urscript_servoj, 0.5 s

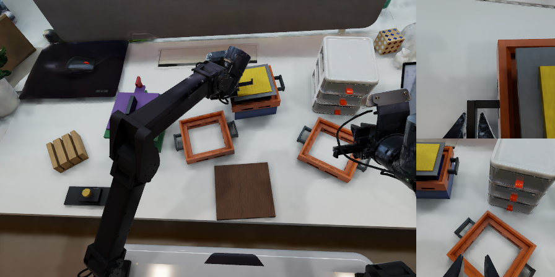R joints 11 50 51 -35 1 0, 293 -253 235, 81 14 -58, 18 -98 0, 18. L joints -34 137 124 -45 -25 -35, 531 51 76, 59 9 -80, 16 -99 0, 6. Camera -11 -9 742, 48 12 -87, 6 -99 -11
servoj([0.1867, 0.8705, 0.8953, -0.6115, 0.0103, 0.0038]) # right
rq_move(202) # right
servoj([-0.5852, 2.3980, 2.1624, -0.7930, -0.4372, -0.6048]) # left
rq_move(238) # left

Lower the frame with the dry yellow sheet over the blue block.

rq_move(199) # right
servoj([-0.5863, 2.3924, 2.1463, -0.7710, -0.4482, -0.6075]) # left
rq_move(194) # left
